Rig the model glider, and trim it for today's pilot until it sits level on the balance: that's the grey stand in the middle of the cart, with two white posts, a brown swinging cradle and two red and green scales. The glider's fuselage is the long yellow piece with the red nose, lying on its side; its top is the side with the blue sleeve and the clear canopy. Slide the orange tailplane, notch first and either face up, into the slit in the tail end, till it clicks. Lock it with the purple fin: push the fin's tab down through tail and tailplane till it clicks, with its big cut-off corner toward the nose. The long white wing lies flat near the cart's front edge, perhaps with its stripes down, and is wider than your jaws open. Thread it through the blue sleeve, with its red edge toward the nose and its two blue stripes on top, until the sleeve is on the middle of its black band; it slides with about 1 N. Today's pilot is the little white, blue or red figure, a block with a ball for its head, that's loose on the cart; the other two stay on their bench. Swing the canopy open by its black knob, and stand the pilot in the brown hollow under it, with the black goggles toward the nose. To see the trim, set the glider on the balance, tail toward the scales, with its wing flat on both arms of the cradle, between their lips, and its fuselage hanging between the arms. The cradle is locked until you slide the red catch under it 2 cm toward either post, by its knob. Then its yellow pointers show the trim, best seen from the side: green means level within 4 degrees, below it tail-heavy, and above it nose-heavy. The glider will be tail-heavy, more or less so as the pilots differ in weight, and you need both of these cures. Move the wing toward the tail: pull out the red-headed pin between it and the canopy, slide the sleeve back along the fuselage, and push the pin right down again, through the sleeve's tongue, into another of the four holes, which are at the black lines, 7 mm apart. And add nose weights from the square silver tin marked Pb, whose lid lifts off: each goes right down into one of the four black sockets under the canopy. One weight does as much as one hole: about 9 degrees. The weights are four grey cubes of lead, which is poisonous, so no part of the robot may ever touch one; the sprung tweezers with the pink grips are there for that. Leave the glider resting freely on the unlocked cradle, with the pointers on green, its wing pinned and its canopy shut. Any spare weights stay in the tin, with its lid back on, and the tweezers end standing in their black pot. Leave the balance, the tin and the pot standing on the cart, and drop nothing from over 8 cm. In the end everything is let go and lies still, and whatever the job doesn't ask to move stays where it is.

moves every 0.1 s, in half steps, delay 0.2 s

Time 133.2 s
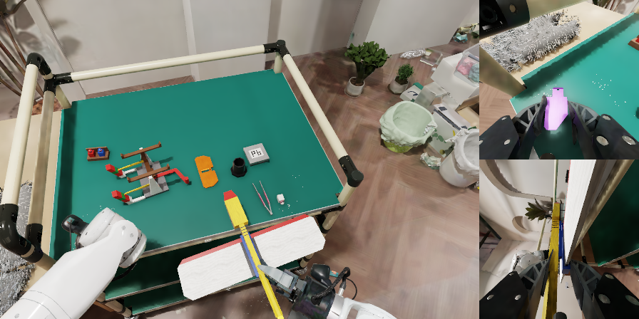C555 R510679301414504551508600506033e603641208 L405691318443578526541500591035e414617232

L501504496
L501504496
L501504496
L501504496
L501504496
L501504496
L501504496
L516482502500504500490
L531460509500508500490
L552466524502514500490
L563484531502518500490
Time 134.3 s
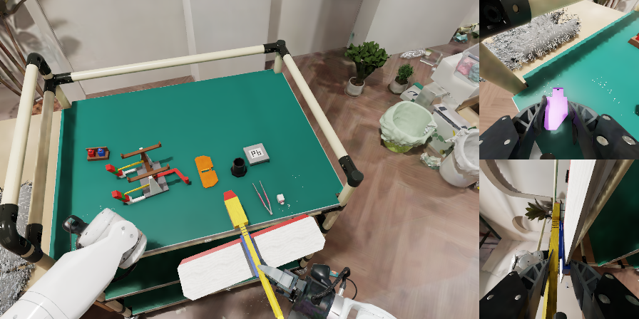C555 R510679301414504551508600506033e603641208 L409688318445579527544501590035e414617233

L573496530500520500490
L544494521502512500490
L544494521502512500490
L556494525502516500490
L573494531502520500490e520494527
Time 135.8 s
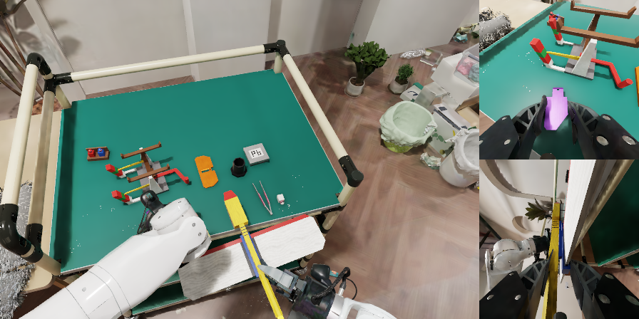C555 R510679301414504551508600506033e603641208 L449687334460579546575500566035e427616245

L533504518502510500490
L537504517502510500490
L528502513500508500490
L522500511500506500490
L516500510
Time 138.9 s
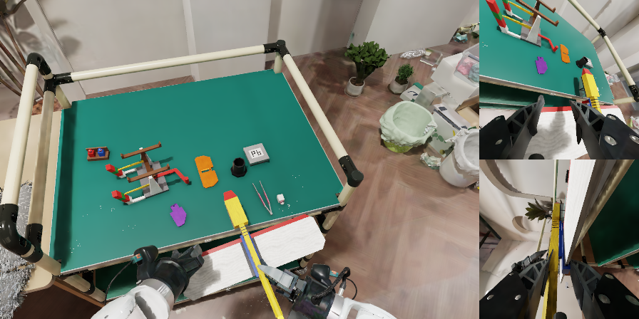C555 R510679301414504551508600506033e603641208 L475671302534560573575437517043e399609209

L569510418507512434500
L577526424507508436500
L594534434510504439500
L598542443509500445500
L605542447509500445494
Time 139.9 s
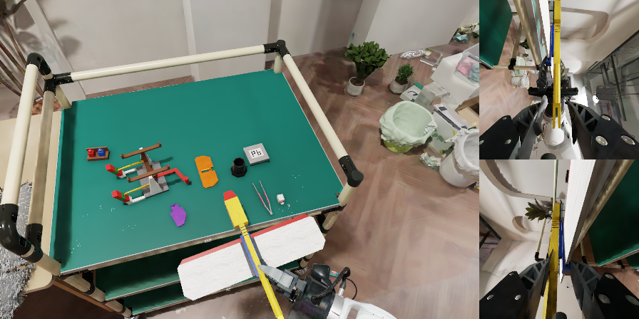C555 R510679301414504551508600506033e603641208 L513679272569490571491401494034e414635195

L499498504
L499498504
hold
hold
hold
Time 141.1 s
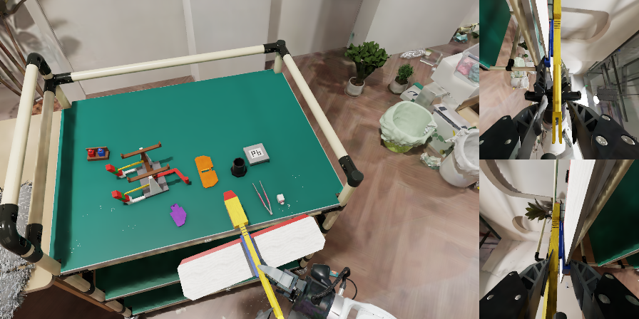C555 R510679301414504551508600506033e603641208 L518678277569490571491401494034e417638198

L509498512
L509498512
L509498512
L504500509
L501500504500500500465
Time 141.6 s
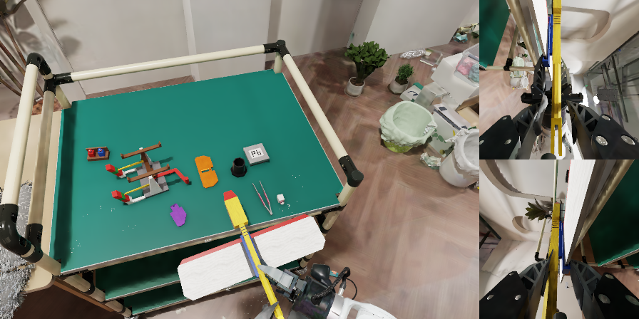C555 R510679301414504551508600506033e603641208 L521677280570490571491401495034e419639200

L500500502500500500465
L500500500500500500480
L500500500500500500485
L500500500500500500485
L500500500500500500485
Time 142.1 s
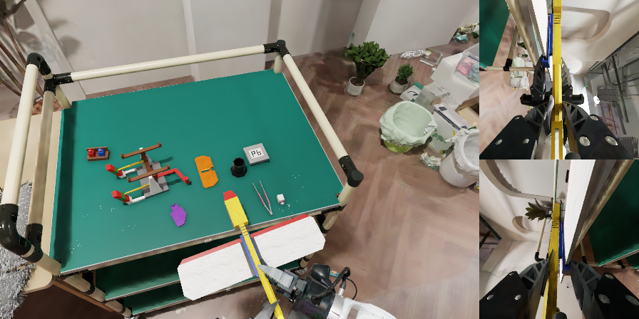C555 R510679301414504551508600506033e603641208 L521677280570490571492401495015e419639200

hold
hold
hold
hold
R500500498500500500514
R500500498500500500513
R500500500500500500511
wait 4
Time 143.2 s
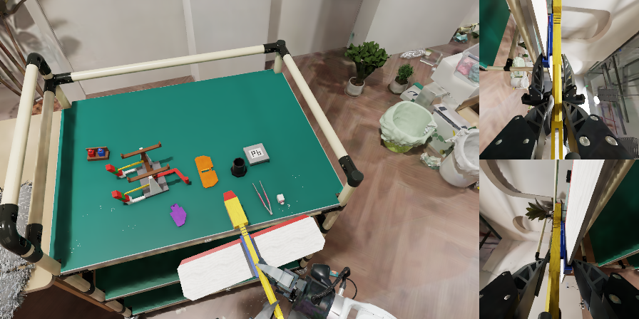C555 R510679301414503551508600506045e606638208 L521678280570490571492400495015e419639201

R533500481
R568498463500498498500
R591490487508486475500 L489472528507502504490
R598478519517476455500 L480446557516506510490
R602462548525470446500 L470430575522506511490
R597466550523466444500 L470432573522506511490
R587468559524466442507 L473436572520506513490
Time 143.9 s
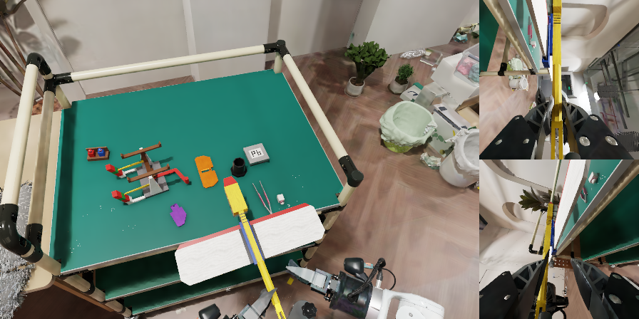C555 R532675302411522539532593519045e619625213 L518669289572488568496401487015e417636205

R578472561522468440507e532422573 L473434572520508513490
R513490560512482447507e503474564 L471432571522508511490e491482529
R447504558503496460500 L468436575522506513490e496484528
R395514529496504481500 L470438575520504513490
R378514521495512495500 L472434574520506511490
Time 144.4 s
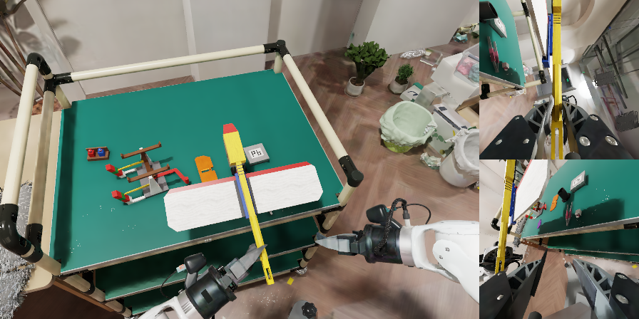C555 R542674316426562526567564538054e624613230 L511653307579485560505405470015e413630214

R376520520499512496500e434582538 L472434574520506511490
R380518531506512491500e427572547 L470436575522506511490
R385514545514512485506 L472434576522506511490
R387510554519510482506 L472434576520504513490
R398506568526510477505 L470432575520504513490
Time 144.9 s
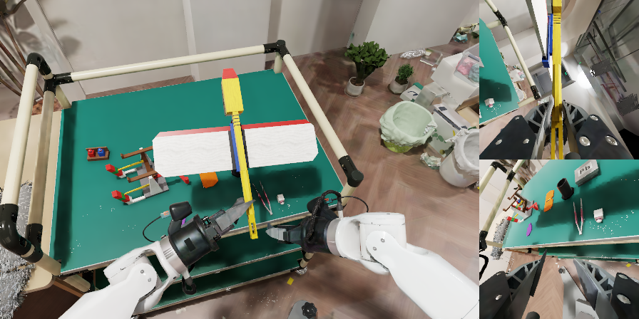C555 R514680325438569537578554530057e607632241 L505638324584484551512413453015e414624225

R405506574531508472500 L470432575520506511490e525478553
R409504579534506467500 L470434575520506511490e532476557
R413504582537506466500 L470432577521504509490
R414504585537506466500 L470432577520504511490
R415508583537506464500 L472432576520506511490
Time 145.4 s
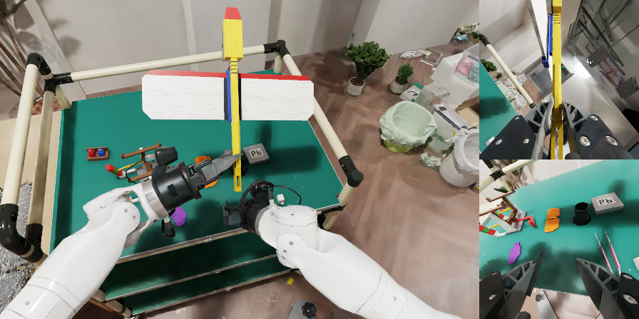C555 R493682346463568563592520533061e581641255 L498622342589484543517424437015e420617238

R447504549522502478500 L483460547513502507490
R479504510503498495500 L493486521
R503502503 L497504503
L498502501
hold
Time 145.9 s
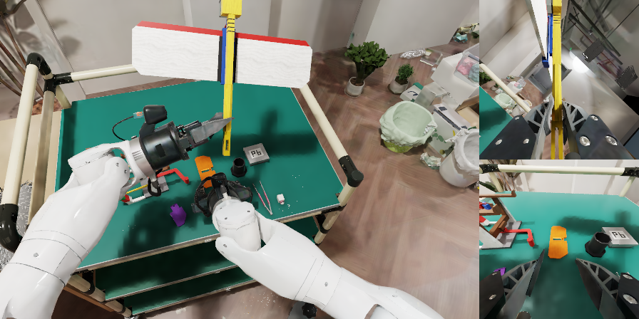C555 R482683357474561575594500533061e563639263 L495613351591485539519431430015e426609248

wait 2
R492516517
R487528530
R490524524
R491520521
R490518518
R492516517
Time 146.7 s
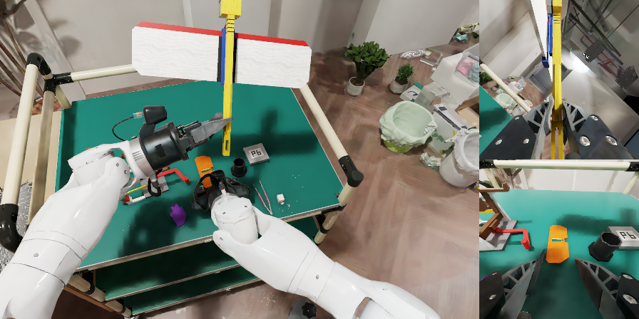C555 R480688362474562574594500533061e560638265 L495613351591485539519431430015e426610248

R492514515
R493510511
R494508507
R494508509
R493508511
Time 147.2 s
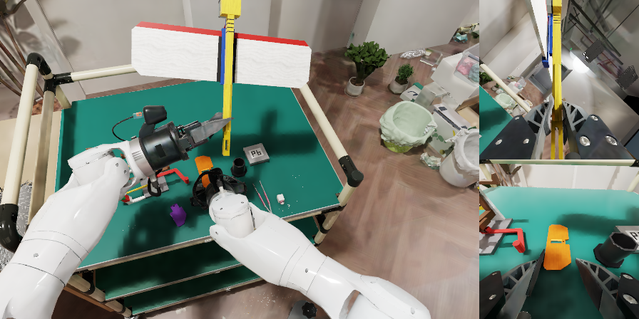C555 R479691365474562574594500533061e556636267 L495613351591485539519431430015e426610248

R493506511
R497506503500502498460
R498506500499502498460
R499506498498500500460
R499506496498498500460
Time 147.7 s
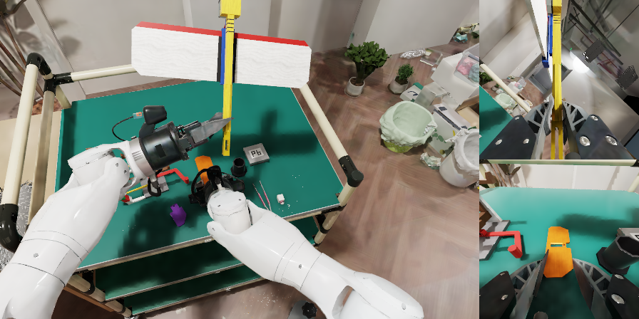C555 R478692368475561575595500532045e553635268 L495613351591485539519431430015e426610248

R499504496500500500460
R501506496500500500460
R501504496
R499504498
R500504498
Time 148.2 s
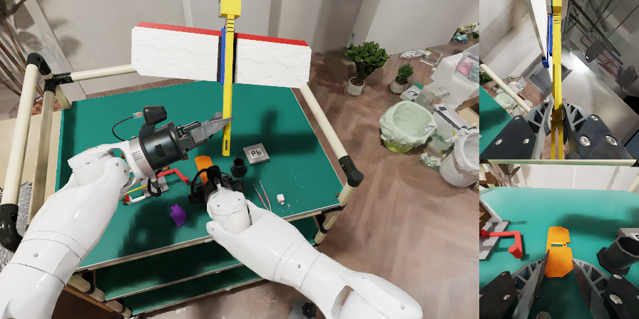C555 R478692368475561575595500532046e555635268 L495613351591485539519431430015e426609248

R500504498
R500504498
R500504498
R500504498
R500504498
R504472491502494499490 L530482493509502506490
R510442484507488497490 L561464486518504512490
R522422466526470496490 L569480479513506515490
R532424442538452495490 L556510482506506518490
R543438424539444491490 L518552492493504513490
R537434422541442491490 L487572501485500505490
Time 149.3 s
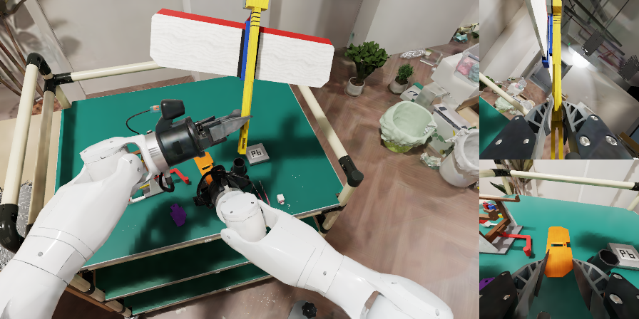C555 R483680361461551577586490551046e572634266 L506612349593492536524439425015e426609249

R536432426541444493490 L470588507479498503490
R540436425539444493490 L470590507479498503490
R542434426539444491490 L485550505489500502490
R543434430541446491490e580440467 L496518501
R541430431541446493490e565442468 Le504508499
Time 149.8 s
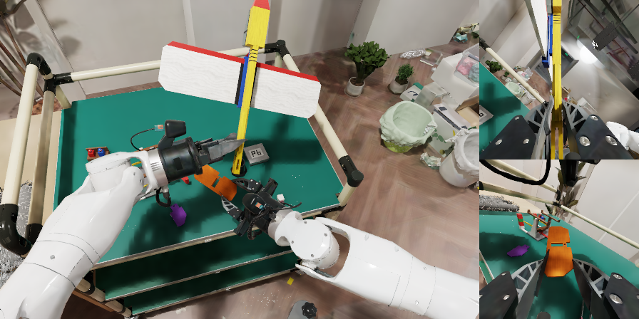C555 R493664341426530561548460578046e604622260 L501629349593500537526429434015e428611249

R545432432541446493490 Le501508496
R535436473528464494490
R523440516515484497490
R508456518510494500490
R504480511
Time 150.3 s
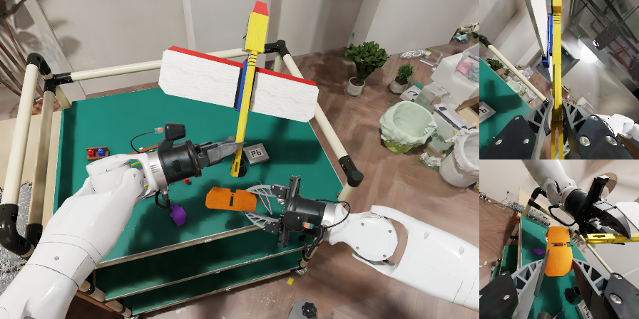C555 R502649329409521535515437576046e616610255 L501629349593500537526429434015e429612249

R500492502
R500492502
R500492502
R500492502
R500494500
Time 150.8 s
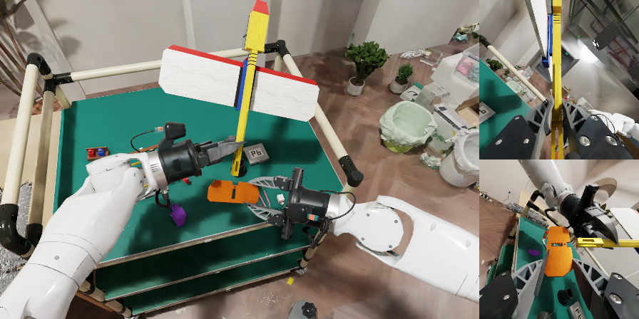C555 R502647331409521536515435575046e617609256 L501629349593500537526430434015e429612249

hold
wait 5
R497498505499500504490
R493496511500498508490
R493498511500500508490
R498498510
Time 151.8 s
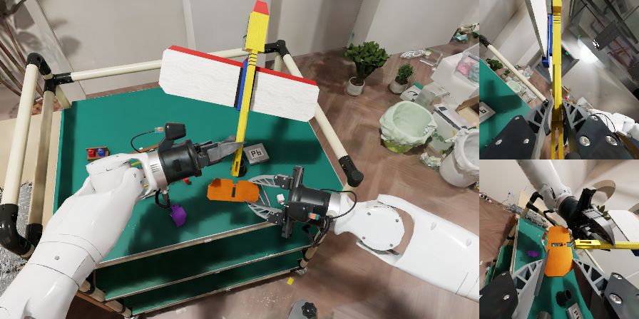C555 R502646332408518535516435574046e616609256 L501629349593500537526429434015e429612249

R500494508
R500494508
R500492510
R500492510
R500492510
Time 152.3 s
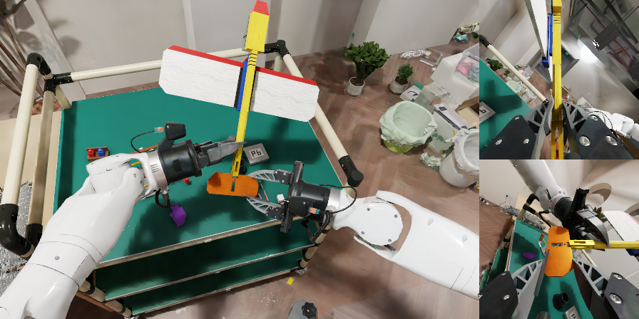C555 R502644334408516536517435574046e615610257 L501629349593500537526429434015e429612249

R500492510
R500492510
R500494510
R500492510
R500492510
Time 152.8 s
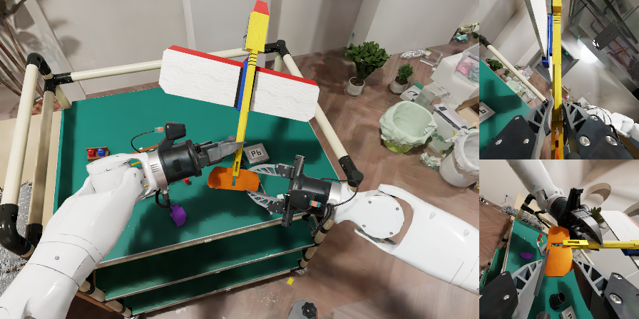C555 R503642336408516536517435574046e615610258 L501629349593500536526429434015e429612249

R500492510
R500494510
R501492513
R500492510
R500492510
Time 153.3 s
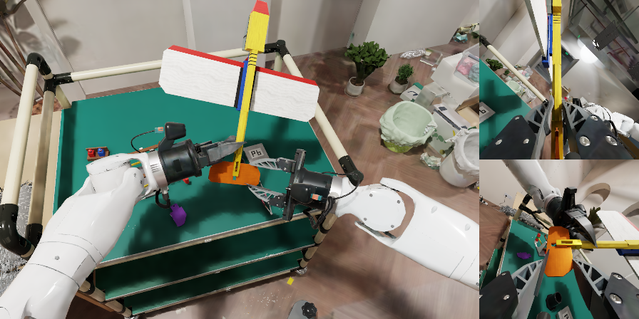C555 R503640339408516536517435574046e614609259 L501629349593500536526429434015e429612249

R500494510
R500492510
R500492510
R501492513
R501490513
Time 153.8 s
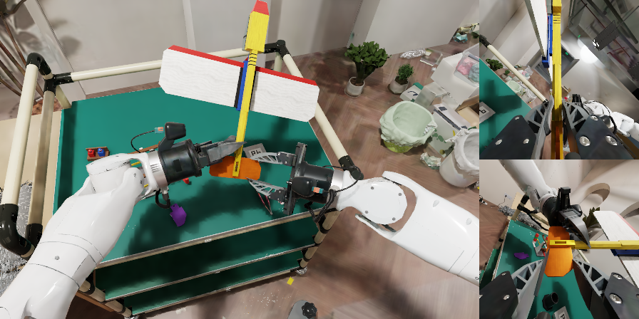C555 R503639341408517535517435574046e614609260 L501629349593500537526429434015e429612249

R503488515
R503490515
R503488515
R503490515
R503490513
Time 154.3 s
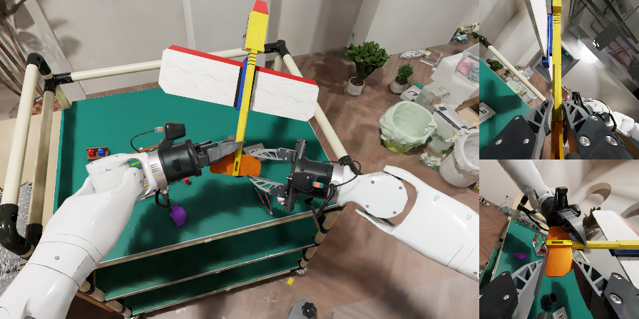C555 R503638342408517534516436575046e613609261 L501629350593500537526430434015e429612249

R504490511
R504490511
R504490511
R504490511
R504490511
R504490511
R504494509
R503496505
R501498502500502500504
R502500500 L503502497
R500502498500502500514
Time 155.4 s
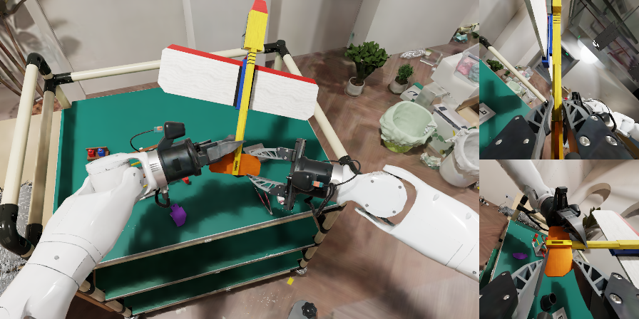C555 R503637342408517535516436575046e613609260 L501629350593500537526430434015e429612249

R501506496500502502512
R521502489500500502507
R541500481
R552498481 L488484499513478515490
R528502486 L486482497514476518490
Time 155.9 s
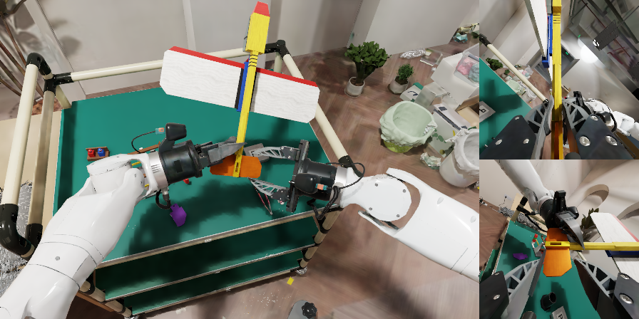C555 R508636341408515535518435574057e615608258 L502630349593500536526429434015e426612247

R530502486 L482462481522470522490
R519500488 L476462488529454535490
R511506496 L473452477532452538490
R497504495 L475452476534452539490
R499504498 L479456475534452539490
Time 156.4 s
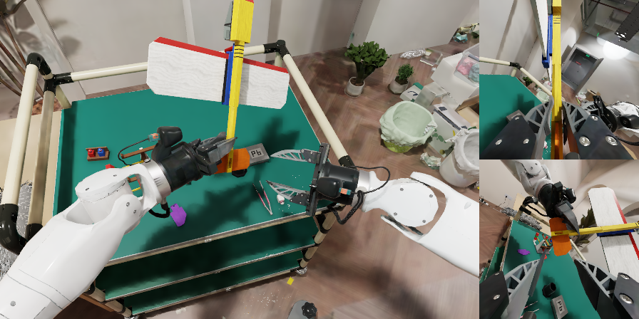C555 R514635338408516535517435574057e620604254 L494623349570513570568457440015e414612235

R499506498 L478462470536456541490e491510477
R500506498 L480468464537460544490e499516485
R500504498 L477482458538466550490
L479494448536474556490
L478514435533486559490
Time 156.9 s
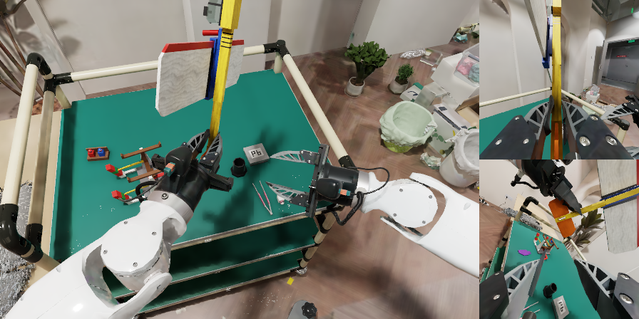C555 R514636338408516535517435574057e620604254 L486614342531505595595510469015e407612227

L480526426532496563490
L478542419528508566490
L479552415521516567490
L477558414518520564490e460464419
L481560415514522563490e468462418
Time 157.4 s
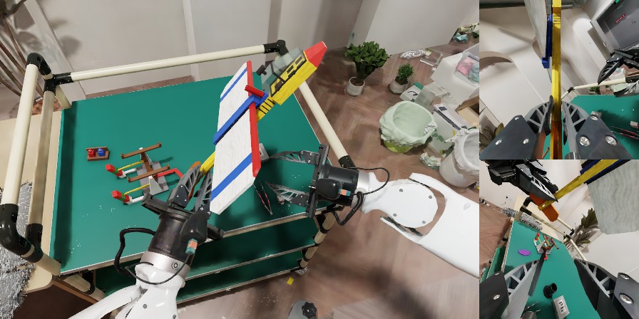C555 R514636338408516535517435574057e620604254 L482621323532494594571568480015e401607216

R541494516476502513500 L476568418514522561490
R585488530452502528500 L475570422516524561490
R608488546446508528500 L469576431519522560490
R601488544446508528500 L465578438521520558490
R556496525443512524500 L461586448526518557490
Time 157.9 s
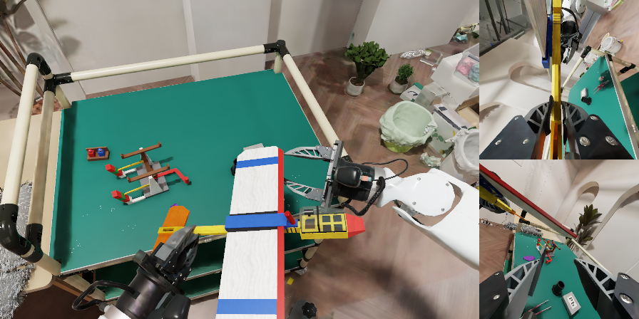C555 R526634342406510532526464589057e620603253 L478638301554504584517597485015e394599199

R516504512438516518500 L458588453529518552490
R457510484440514513500 L453594464530516548490
R422516472441516507500 L451596472533514545490
R397518455448514502500 L453598483536514539490
R396518453457512498500e491524502 L453600491539514536490
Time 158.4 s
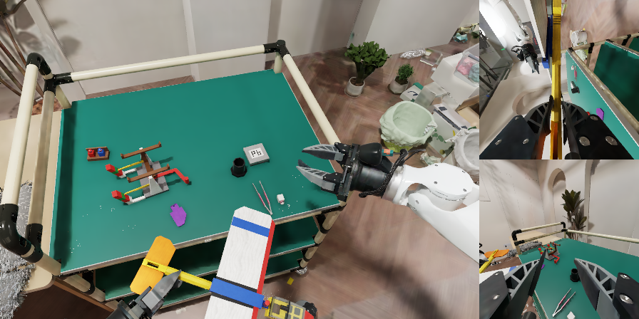C555 R524636343410517541544525586057e621603253 L466662290565509576466592518015e395601197

R392520454464510496500e481538512 L450600494539512534490e523566532
R393520458466512496500 L452602495539514534490e530572532
R396528461471512491500 L450600494539512534490
R397532466478510489500 L452600495539512534490
R401544468485510484500 L472562497520508519490
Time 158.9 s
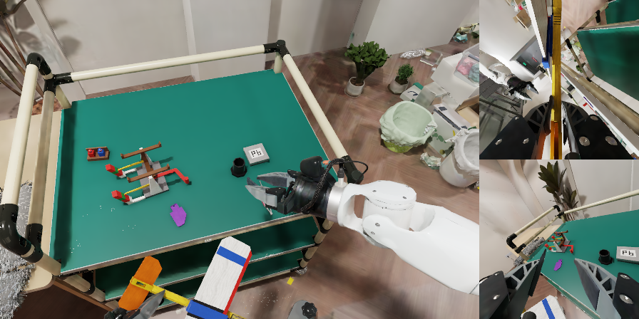C555 R501644334417536543556547568057e615610256 L455684288571503570447567551015e400613204

R407556474490512479500 L492524500503502505490
R417570478502510474500
R426578485509510469500e410562524
R438592492516508465500e406560517
R442596495521506464500
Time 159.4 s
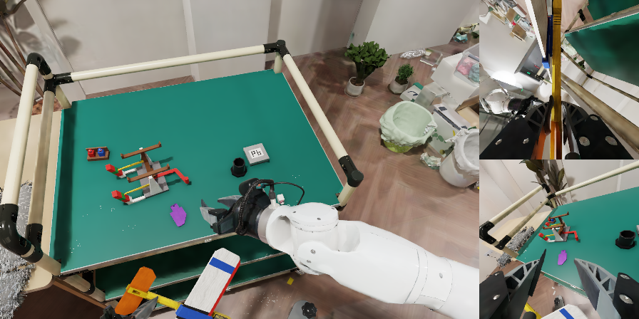C555 R479660329433554551573534559057e596624265 L452692288573503568443558559015e404621208

R448606494519508461500
R446602495522508460500
R467558499512504476500
R490518498501500494500
R504496509
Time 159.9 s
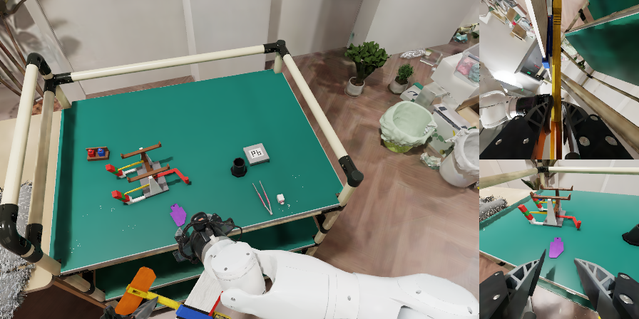C555 R466683327454562564582501558057e575634267 L452692288573503568444558559015e405621208

R503496507
R503496507
R503496507
R501498504
hold
hold
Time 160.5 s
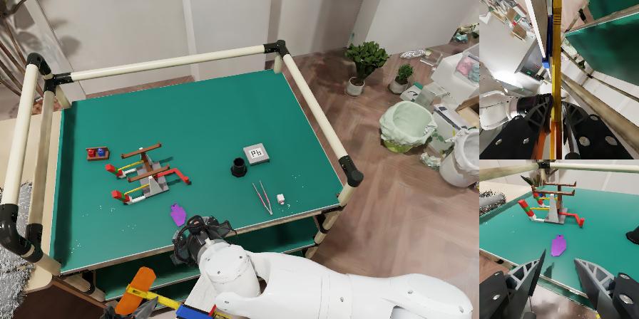C555 R467683328455562564582500557057e572634268 L452692288573503568444558559015e405621208

hold
R488516516
R479528528
R482526523500502498500
R485522519
R482520514
R487518513
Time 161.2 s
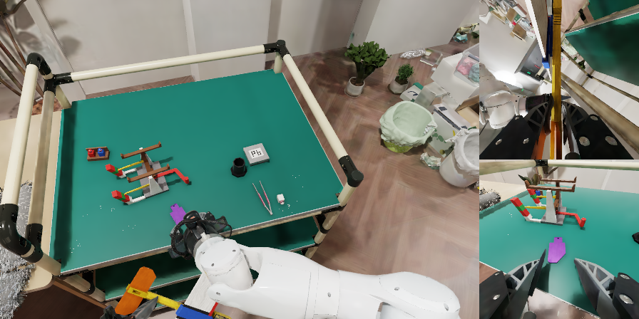C555 R463688333456561565583500556057e568634268 L452692288573503568444558559015e405621208

R487514511
R490512508
R490510506
R492510506
R490510506
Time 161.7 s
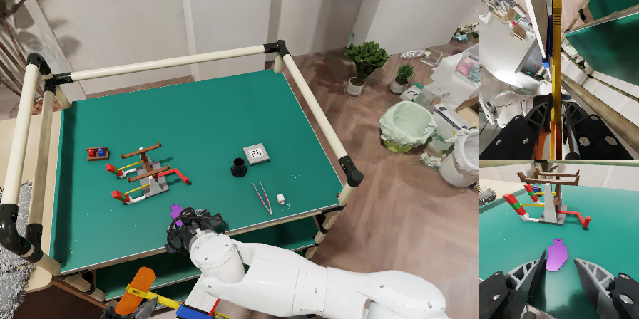C555 R461691337456562565583500556057e563634269 L452692288573503568444558559015e405621208

R490510506
R493510503
R499508498499502498460
R501508494499500498460
R501508494498500500460
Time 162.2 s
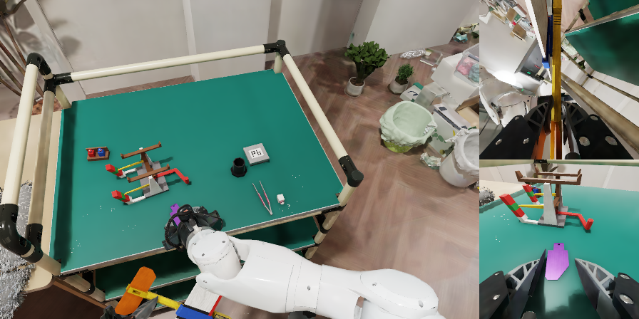C555 R459692339456561566583500556043e561634269 L452692288573503568444558559015e405621208

R501508494498500500465
R501508494498500500465
R501508494498500500465
R501508496
R501506496
R501506496
R501506496
R501506496
R501506496
R501506496
R501506496
R509480488495500503490 L510488529500508508490
R515452479490502508490 L519476560500514516490
R540448452478506526490 L513474550504508509490
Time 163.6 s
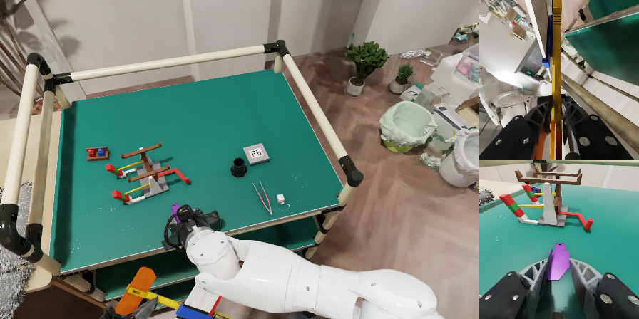C555 R460691337456562565583501556035e565634268 L452692289575506566443557559015e405620209

R559456425466508541490 L507488516
R560466409455510543490 L501502496
R541460403451510542490
R509452401448508539490e549522442
R490456403443508534490e521528447
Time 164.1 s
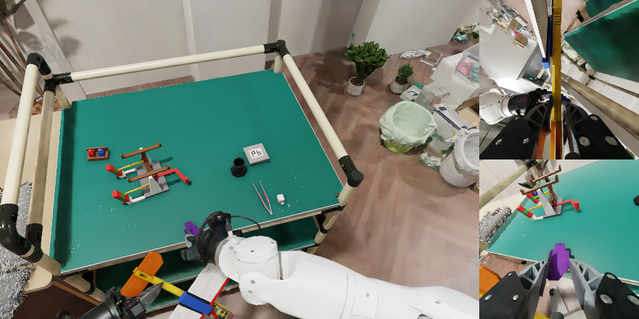C555 R472681315439566543579548538035e583638260 L454689295577507563444554562015e404618213

R465454405441510531490
R450456408442510529490
R435458411445510526490
R431464416446510522490
R436484456463506516490
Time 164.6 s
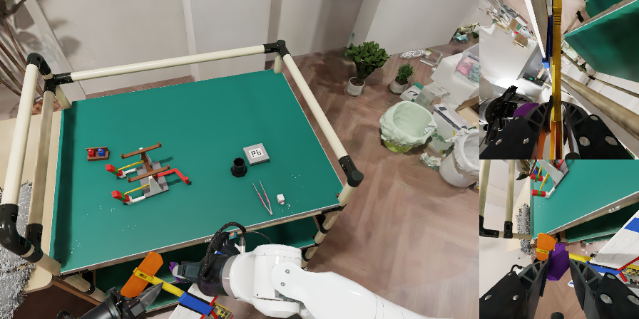C555 R463673292425565515566576500035e584643251 L454689295577507563443554562015e404618212

R448510502482504508490
R474512516493504503490
R490498508
R497494503
R497494503
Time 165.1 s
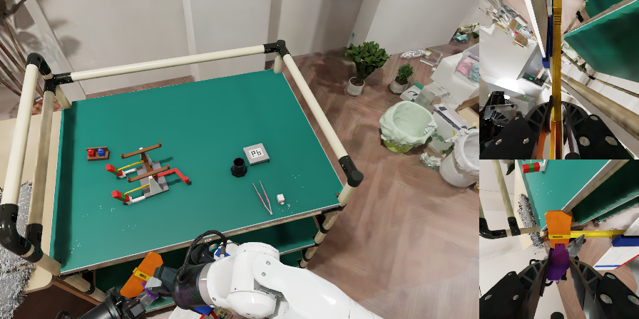C555 R453673287421561505559579483035e575647249 L454689295577507564443554562015e404618212

R497494503
R497494503
R499496504
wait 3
R497502503
R492504506502500500490
R492506508502498499490
R492508508502498499490
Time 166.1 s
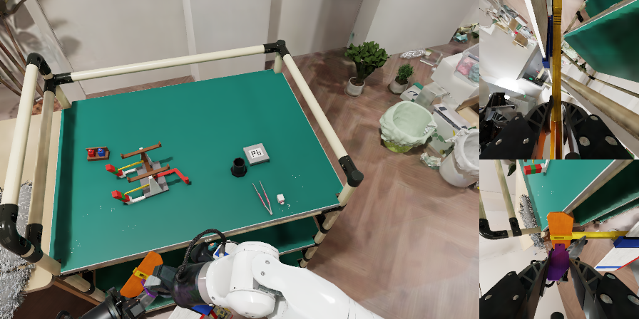C555 R452672288421560507559579484035e574647250 L454689295577507564443554562015e404618212

R491510510
R492512506
R494508507
R494508507
R492508508
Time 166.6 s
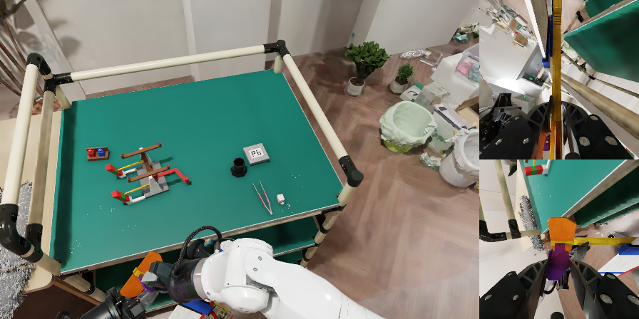C555 R450674290421561507559579485035e572647251 L454689295577507564443554562015e404618212

R492508506
R494508507
R492508508
R494508509
R494508509
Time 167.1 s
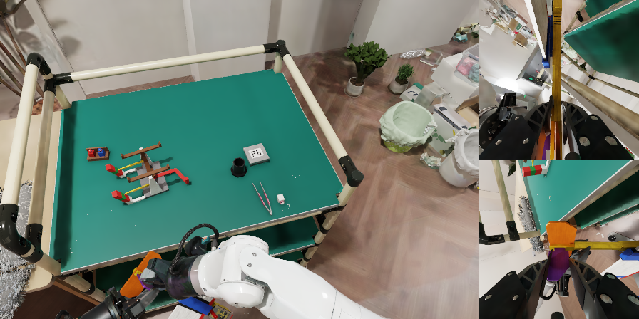C555 R448676292421561507559579485035e570646252 L454689295577507564443554562015e404618212

R492508508
R494510509
R500500500 L507500497
R500500500 L511498496
L511498498
